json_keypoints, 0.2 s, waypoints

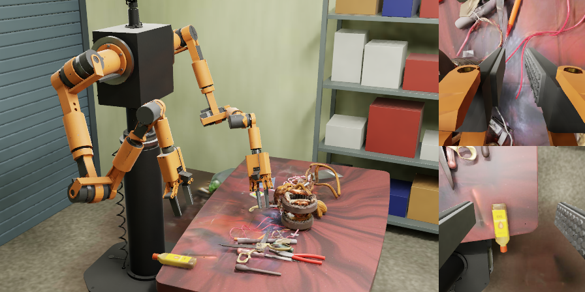R 370 -417 226, 25 -2 -97, -6 -100 0, 73. L 519 -29 88, 27 -41 -87, -95 4 -32, 20. Camera 938 -1681 939, -32 88 -34, 94 34 0
{"right": {"points": [339.3, -415.5, 342.4, 372.5, -371.2, 226.3, 367.0, -463.6, 226.3]}, "left": {"points": [486.5, 19.3, 193.1, 500.4, -28.7, 82.1, 538.5, -30.2, 94.8]}}

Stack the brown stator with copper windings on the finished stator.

{"left": {"points": [485.5, 18.6, 187.3, 498.6, -28.7, 75.9, 538.1, -30.3, 89.0]}}
